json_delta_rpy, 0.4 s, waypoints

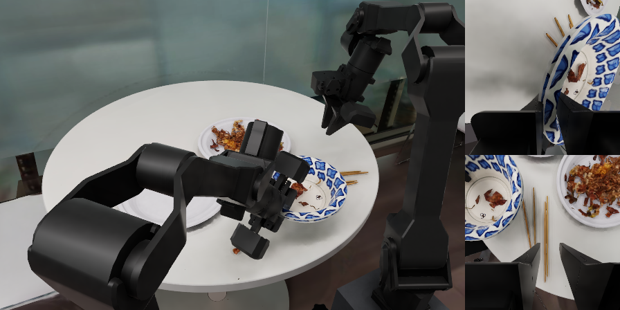R 336 -302 145, 11 31 -94, 95 -32 0, 25. L 218 -114 73, 25 -61 -75, 29 -69 66, 7. Camera -172 189 558, 72 -36 -59, -45 -90 0

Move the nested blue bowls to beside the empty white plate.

{"right": {"position": {"x": -0.3, "y": 0.1, "z": -0.3}, "rotation": {"roll": 0.0, "pitch": 0.0, "yaw": -0.1}, "grip": 0.30}, "left": {"position": {"x": 103.6, "y": 109.8, "z": 24.0}, "rotation": {"roll": 0.0, "pitch": 0.0, "yaw": 23.6}, "grip": 0.00}}
